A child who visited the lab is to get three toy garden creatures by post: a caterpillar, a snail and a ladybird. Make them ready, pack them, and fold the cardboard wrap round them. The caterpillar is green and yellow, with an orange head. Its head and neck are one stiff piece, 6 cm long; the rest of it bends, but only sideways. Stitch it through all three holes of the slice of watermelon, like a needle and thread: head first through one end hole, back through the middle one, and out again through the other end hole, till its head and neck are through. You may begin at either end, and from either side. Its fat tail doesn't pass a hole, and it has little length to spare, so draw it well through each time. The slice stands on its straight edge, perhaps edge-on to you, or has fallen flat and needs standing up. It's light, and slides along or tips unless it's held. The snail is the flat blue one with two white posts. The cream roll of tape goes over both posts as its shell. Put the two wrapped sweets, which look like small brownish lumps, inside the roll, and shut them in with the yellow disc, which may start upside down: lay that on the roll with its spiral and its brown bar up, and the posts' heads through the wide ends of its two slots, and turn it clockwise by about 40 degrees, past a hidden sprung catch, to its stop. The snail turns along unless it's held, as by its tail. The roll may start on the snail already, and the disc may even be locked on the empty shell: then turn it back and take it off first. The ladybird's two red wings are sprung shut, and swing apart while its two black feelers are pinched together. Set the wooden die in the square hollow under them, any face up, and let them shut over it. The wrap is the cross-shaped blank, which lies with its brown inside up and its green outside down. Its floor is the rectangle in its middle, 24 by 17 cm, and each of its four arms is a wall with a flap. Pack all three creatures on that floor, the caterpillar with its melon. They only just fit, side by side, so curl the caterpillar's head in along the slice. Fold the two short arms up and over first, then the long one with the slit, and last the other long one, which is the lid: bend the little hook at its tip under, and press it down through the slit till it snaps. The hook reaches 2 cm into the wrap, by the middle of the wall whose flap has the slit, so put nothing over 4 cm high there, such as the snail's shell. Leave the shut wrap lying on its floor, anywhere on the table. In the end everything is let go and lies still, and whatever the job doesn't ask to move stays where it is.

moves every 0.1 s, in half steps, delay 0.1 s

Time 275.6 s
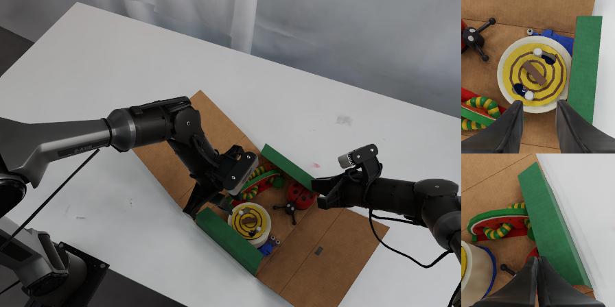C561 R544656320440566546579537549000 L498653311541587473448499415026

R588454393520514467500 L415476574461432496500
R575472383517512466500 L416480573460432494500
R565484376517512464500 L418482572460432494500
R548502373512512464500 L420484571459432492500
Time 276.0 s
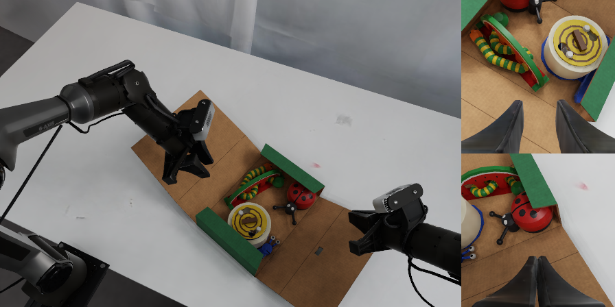C561 R557652300457572555588519544000 L485648328556581479485485402026

R537518374509512465500 L422486570459432492500
R523526395503508472500 L423490572462432489500
R514528415501506478500 L424494576465430485500
R508520444500504485500 L428500579461432487500
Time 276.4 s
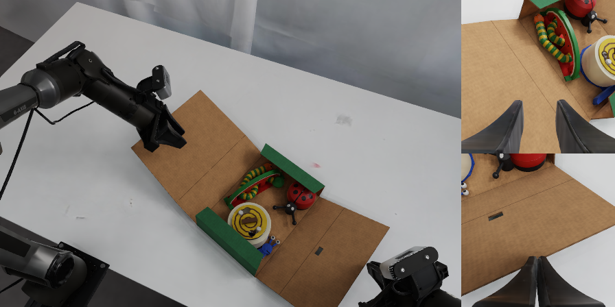C561 R562659276474578556592503539000 L470644346568574494527468409026

R506514464500504491500 L430504578457432488500
R505504482 L440508567460442489500
R506496493503502497500 L450510555465450490500
R507490501 L466510537472464491500
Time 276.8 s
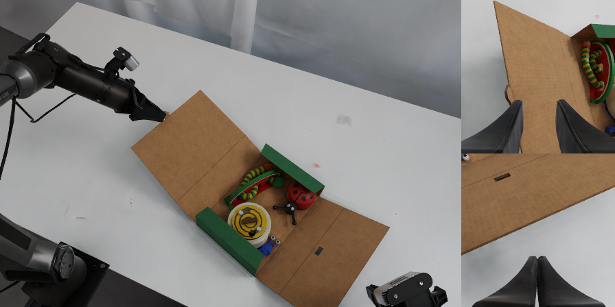C561 R562663270476580554593502538000 L459644359571570506552454428026

R507486506505502498500 L478510523477472493500
R506484508505502498500 L488510512484482494500
R506484508505502498500 L492510506487488495500
R507482510505502498500 L498508501489492496500
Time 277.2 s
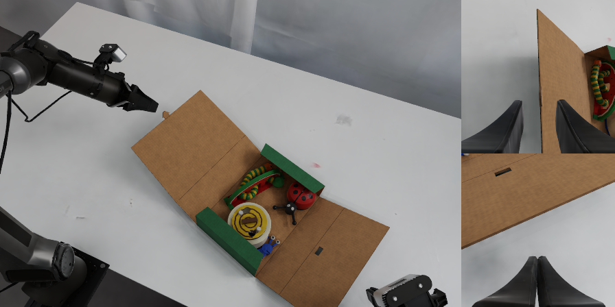C561 R562664269476581554593502538000 L455645364572569511561447441026

R505482511505502498500 L500508496492496497500
R505482511506502499500 L502506495492496497500
R505482511508502499500 L501506493493498499500
R505482511508502499500 L503508492493498499500
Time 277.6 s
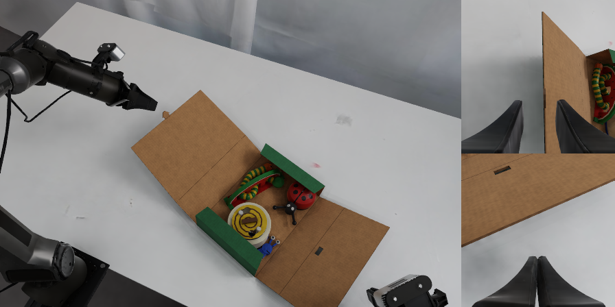C561 R562664269477581554593502538000 L454645365572569512561446442026

R505482511506502499500 L503508492493498499500
R505480511506502499500 L503508492493498499500
R505480511506504499500 L503506492492498497500
R506480513506504499500 L502506490492500497500
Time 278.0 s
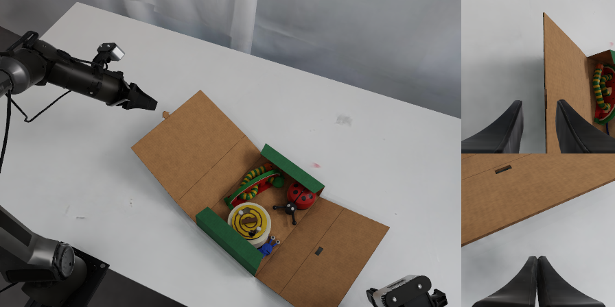C561 R562664269477581554592501538000 L454645365571569513562446442026

R506480513506502499500 L502506490492500497500
R505480511508502499500 L502506490492500497500
R506480513508502499500 L504508489490498498500
R505480511506502499500 L504508489492500497500
R505480511506502499500 L504508489492500497500
R506480513506502499500 L515516489489500494500
R506480513508502499500 L526524488485500491500
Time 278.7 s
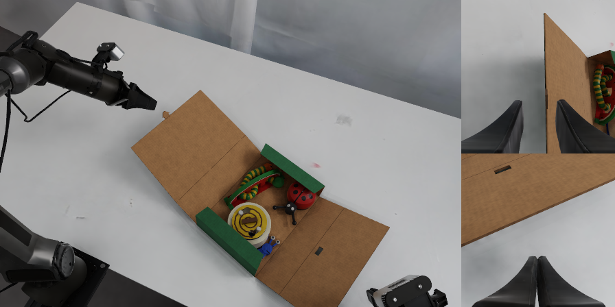C561 R562664269477581554593502538000 L454645365572569513562446443026

R505480511508502499500 L529530491485500491500
R505480511506502499500 L532534492488500492500
R503480512506502499500 L535538491491502495500
R503480512506502499500 L537540490492502497500
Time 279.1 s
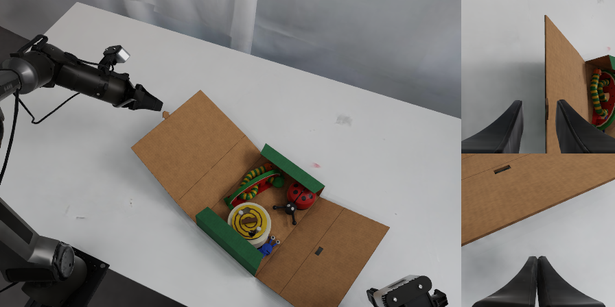C561 R562664269477581554593502538000 L458649367574566512560442445026

R503480512508502499500 L529534487492502497500
R506480513508502499500 L517524484492502497500
R505480511506502499500 L510516482492502497500
R503480512506502499500 L507514481491502500500
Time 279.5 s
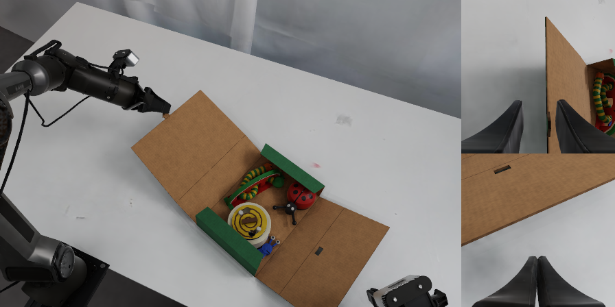C561 R562664269477581554593501538000 L461651367574566512560442445026

R503480512506502499500 L507514481491500500500
R503482512506502499500 L507514481490500498500
R506480513506502499500 L505514482490500498500
R506480513506502499500 L506514480490502498500
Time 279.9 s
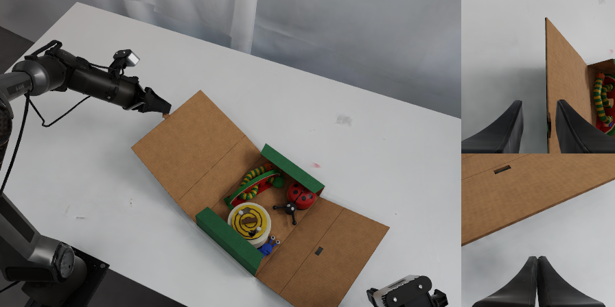C561 R562664269477581554593501538000 L461651367574566512560442445026

R506480513506502499500 L506514480490502498500
R505480511506502499500 L504514480490502498500
R506480513506502499500 L506514480490502498500
R505482511506502499500 L506514480490502498500
R503482512506502499500 L506514480490502498500
R503482512506502499500 L506514480490502498500
R503482512506502499500 L504514480490502498500
R505484511506502499500 L505510482491502500500
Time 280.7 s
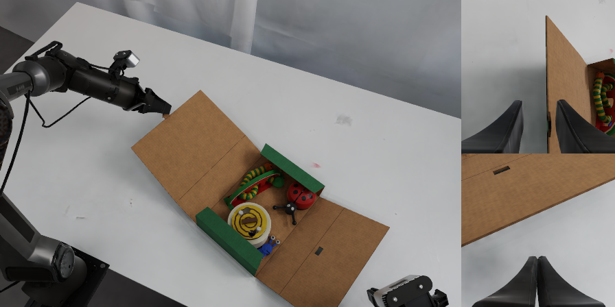C561 R562664269477581554593501537000 L461652367574566511560441446026

R505484511506502499500 L505504487
R502486510 L504502489
R502486510 L504502489
R502486510 L504502489
R502486510 L504502489
R502486510 L504502489
R502486510 L502502490
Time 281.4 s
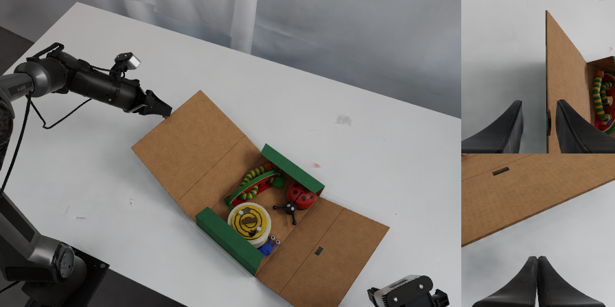C561 R563663269478581554593501537000 L461653366574566510560441446026

R502486510 L503502492
R502486510 L501504493
R501490508 L500504496
R500494504 L500504496
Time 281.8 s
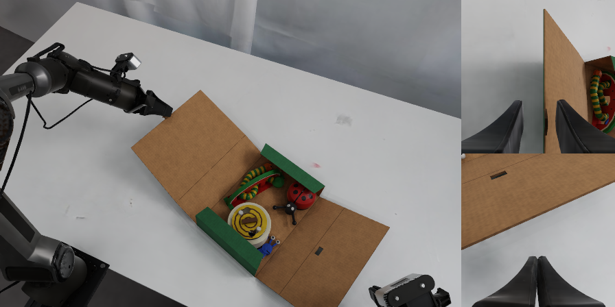C561 R563662270478580556593500536000 L462652366575566509560440447026

L500504496
L500504496
L500504496
L500502496
L498502496
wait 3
L499502498500500500494
L499502498500500500494
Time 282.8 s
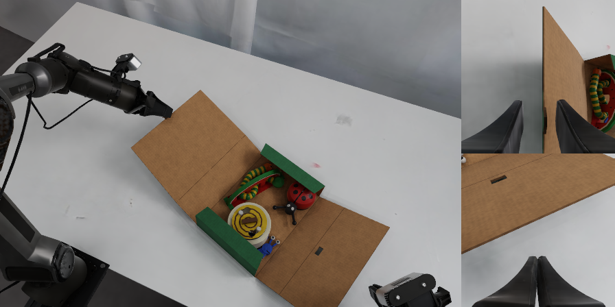C561 R563662271478580556593500536000 L462653365575566509559440447025

L500500500500500500488
L498500501500500500488
L498500501500500500491
L499498503502498499494
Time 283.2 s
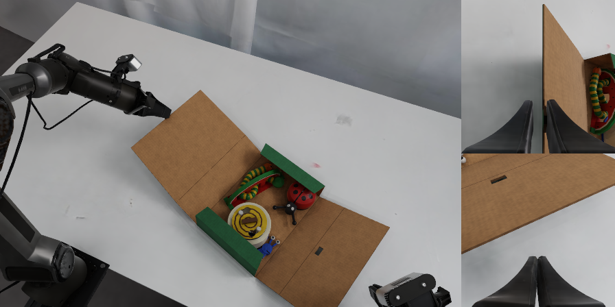C561 R563662271478580556593500536000 L462653365575566508559439447006

L499500503502498499495
L497500503
L497500503
L497500503
L499500503502498499504
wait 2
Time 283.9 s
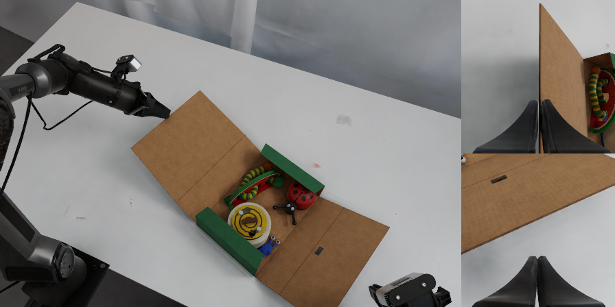C561 R563662271478580556593500536000 L462653365575566508559439447003

L500498504
L500498504
L500498504
L500498504
L500498504
L499498503
L499498503
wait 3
R488508517 L500496504511500510500
R478518534502500499500 L499494507522500521500
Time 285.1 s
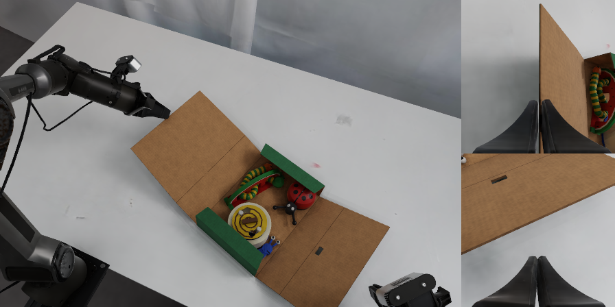C561 R563662271478580556593500537000 L462653365575566508559440447003

R472516539 L501492506528500529500
R470514535 L500492504529500531500
R463494530496506502500 L498492505529498531500
R455470531495504504500 L502494499529500531500
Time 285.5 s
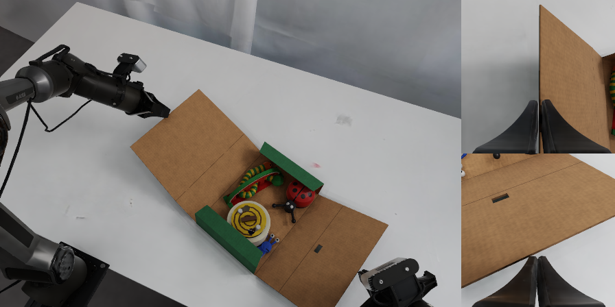C561 R559662278480579558593496537000 L461653366564574519568457440003

R446456535496502506500 L507496492527502530500
R451454537 L509496491524502529500
R455460542 L507496492524502529500
R458462548 L506496493525500531500
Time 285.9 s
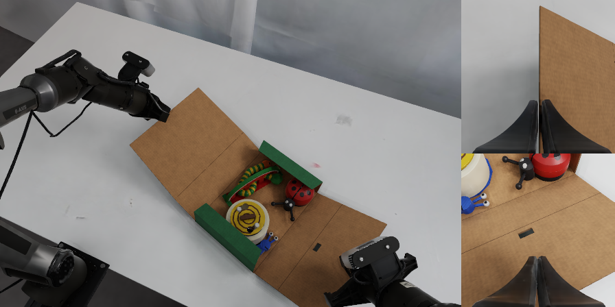C561 R549655284476579556593501538000 L461652366551580532573479435003

R456468553503504497500 L506496493525500531500
R453474556 L506496493526500528500
R451484557 L506498493526500528500
R450488560 L506498493527502530500
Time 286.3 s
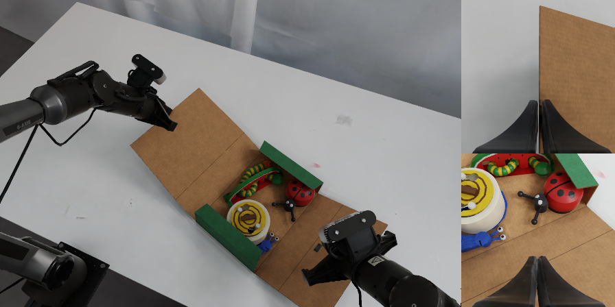C561 R539649292476579557593501538000 L462652365538582543575501434003

R449492562 L506498493527502530500
R447496563 L506498493525502531500
R445504564 L506498493525502531500
R445510564 L504500494527502530500
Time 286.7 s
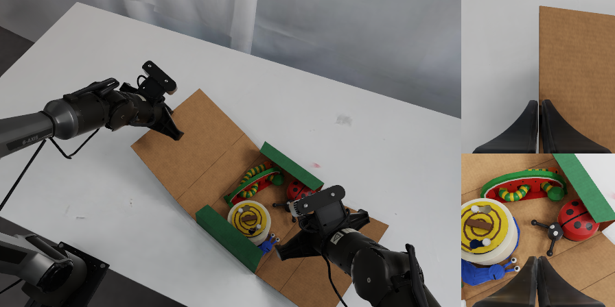C561 R529648301477580556593501537000 L463652365525580555573522435003

R450524560 L500500496527500532500
R456532553 L501500497527500530500
R470528540 L500498500520500524500
R477528532506498499500 L502498504513502514500
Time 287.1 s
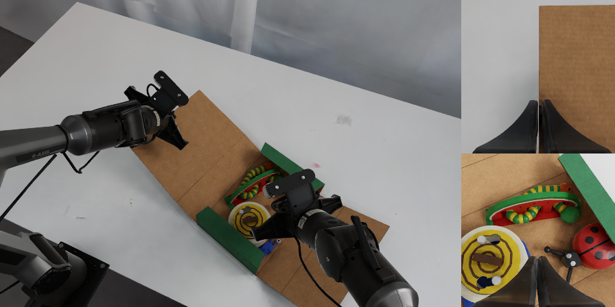C561 R521652308478580555593501536000 L463652363512575565569541440003

R484528527506498499500 L500498504506502508500
R485528524506498499500 L502498504504504505500
R488524521 L502498504504504505500
R490520516 L502498504504504505500
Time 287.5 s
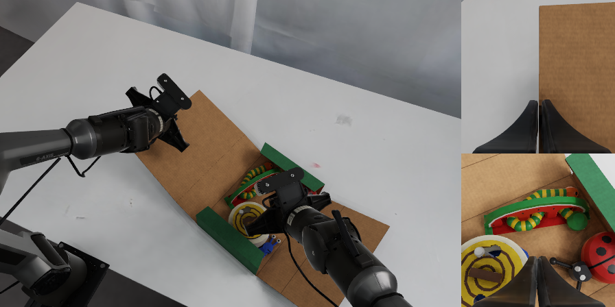C561 R519656312478580556593500536000 L463652363510573567567544441003

R491518515 L502498504504504505500
R492518512 L502498504
R494518511 L502498504
R494520511 L502498504
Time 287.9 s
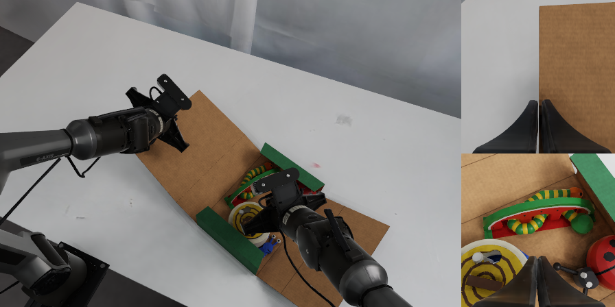C561 R517659313478580556593500536000 L463652363510573567567545441003

R495518509 L502498504
R496514506 L502498504
R499510503 L503498503
R499508503 L503498503501502502514
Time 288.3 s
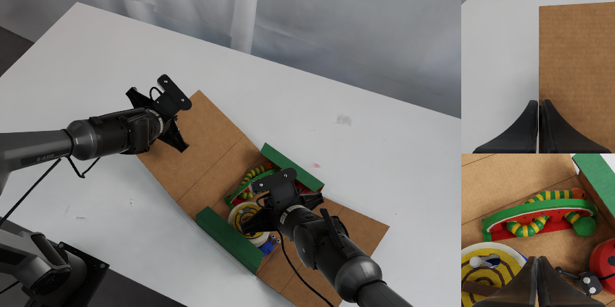C561 R517660314478579557593500536000 L463652363510573568567545441003

R501508502 L503496503501502502513
R501508502 L503496503501502502507
R501508502 L503496503
R501508502 L503496503
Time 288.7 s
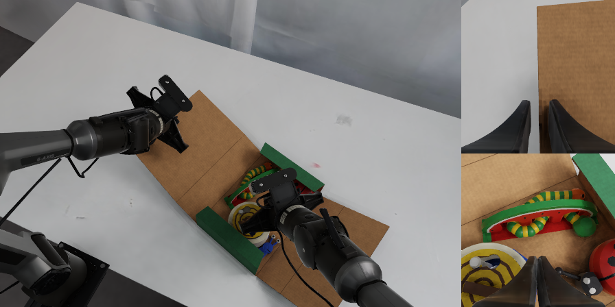C561 R517660314478579557593500536000 L463652363510573568565547440014

R501508502 L503496503
R501508502 L503496503
R501508502 L503496503
R501508502 L503496503
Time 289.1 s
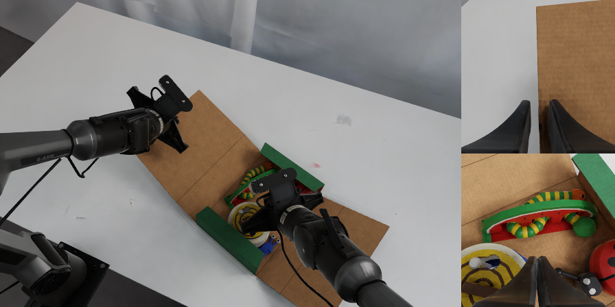C561 R517660314478579557593500536000 L463652363510573568564547440014

R500506500 L502496504
L502496504
hold
hold
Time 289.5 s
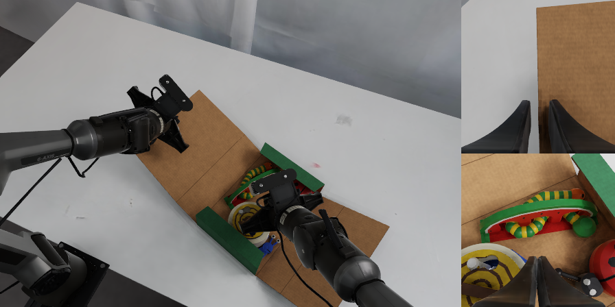C561 R517661314478579557593500536000 L464652364510573568565547440014

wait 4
L500500500500500500494
L500500500500500500494
L500500500500500500493
L500500500500500500495
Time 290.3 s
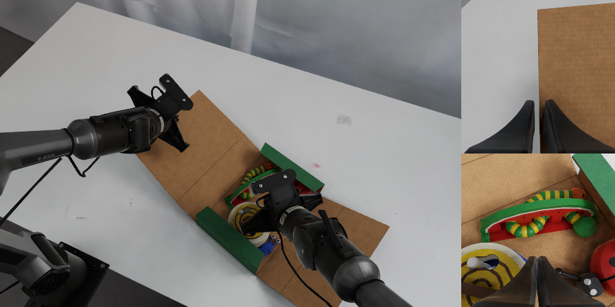C561 R517661314478579557593500536000 L464652364510573568565547440006

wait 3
L500500500500500500504
hold
hold
R503476497
R506452493497500499500
R546440481499504498500
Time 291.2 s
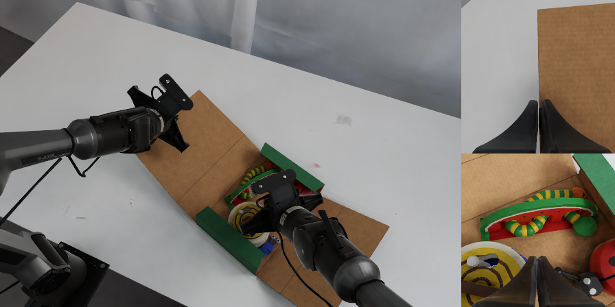C561 R517661314478580557593499537000 L464652364510573568565547440003

R587432474505508496500
R620446459504512494500
R629466442501514493500
R624482424498512495500
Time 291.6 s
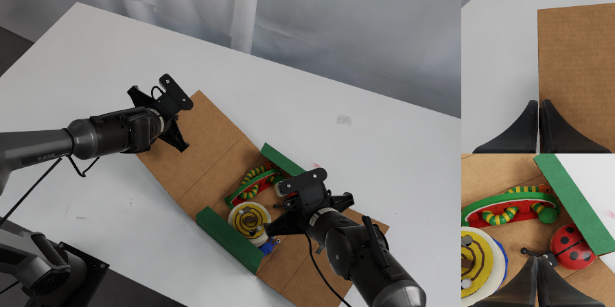C561 R534651308485579559595495531000 L464652364510573568565547440003

R618490416498512495500
R606498404500510496500
R597504395501510497500
R577518384502508499500
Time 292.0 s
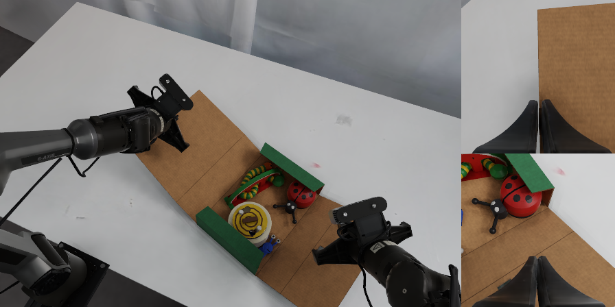C561 R554651293493580560597491523000 L464652364510573568565547440003

R562528380504506500500
R536556394500506511500
R516576414496506521500
R493574464499502518500
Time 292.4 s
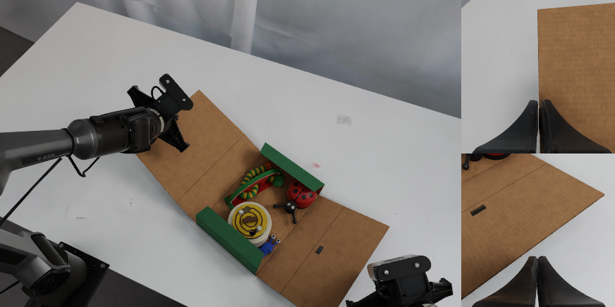C561 R564658275495580559598493518000 L464652364510573568565547440003

R479560507505498511500
R482536519505498506500
R496514515
R497500508
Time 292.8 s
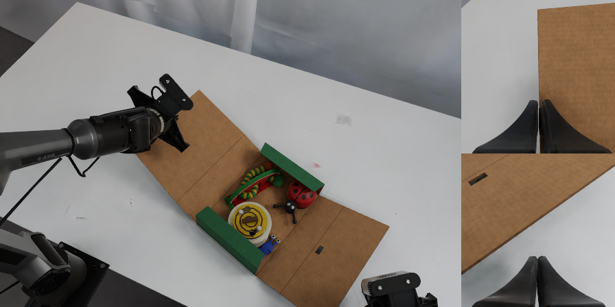C561 R562668273490580559598499518000 L464652364510573568565547440003

R495496504
R493498503
R493498503
R495498502
R495498504
R495498504
R495496504
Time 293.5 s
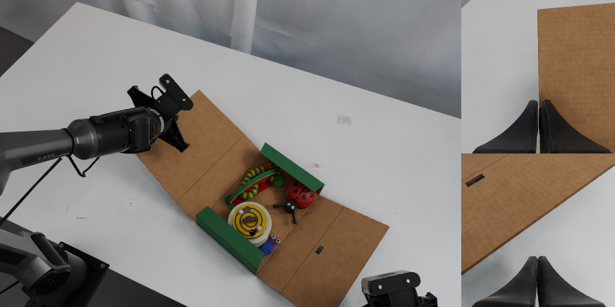C561 R562668273491580559598499518000 L464652364510573568565547440003

R495496504
R495496504
R495496504
R495496504
R495496504
R482496515
R469496525
R467486530
R472476535
